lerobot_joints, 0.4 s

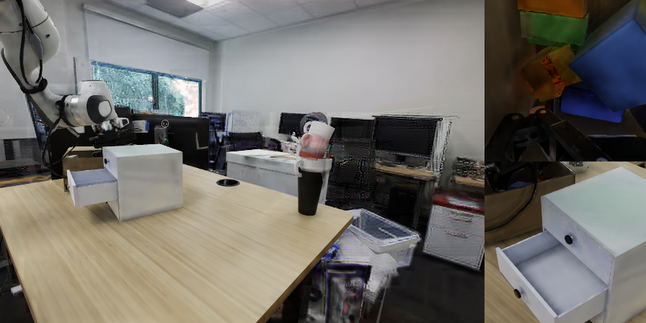R joints 18 23 11 -114 -16 152 -30, 596 316 23, 25 8 -97, -92 34 -21, 76. Camera 145 -593 277, 80 57 -21, 59 -81 5
{"j1.pos": 17.8, "j2.pos": 22.8, "j3.pos": 10.8, "j4.pos": -114.1, "j5.pos": -15.6, "j6.pos": 152.5, "j7.pos": -29.9, "grip.pos": 86}

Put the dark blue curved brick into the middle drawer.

{"j1.pos": 18.2, "j2.pos": 23.2, "j3.pos": 10.4, "j4.pos": -114.2, "j5.pos": -16.3, "j6.pos": 154.2, "j7.pos": -28.5, "grip.pos": 86}
